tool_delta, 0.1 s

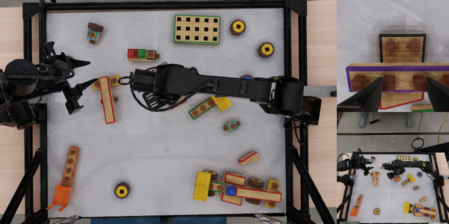R 12 790 68, 0 100 0, 88 0 47, 45. L -215 654 111, 73 60 33, -42 0 91, 45. Camera 858, 0 100 0, 100 0 0

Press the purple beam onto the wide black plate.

R500500509500500500455
